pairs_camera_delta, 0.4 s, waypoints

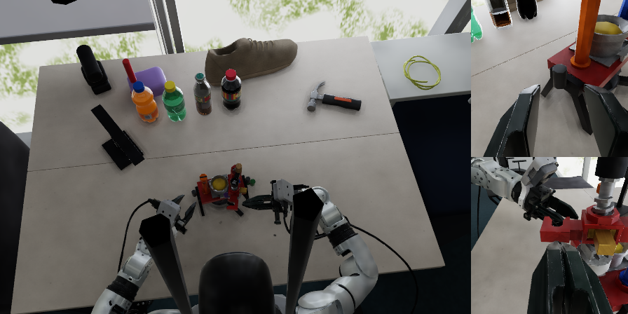R 30 117 945, -99 8 8, -3 -90 44, 0. L -129 119 1013, 48 -62 62, 86 46 -21, 35. Camera 1047, -1 -44 -90

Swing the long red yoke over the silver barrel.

R: position x=+0 y=+0 z=+0 | L: position x=+10 y=-16 z=+16 rotation rx=+0.0 ry=+0.4 rz=-0.2 grip=-1
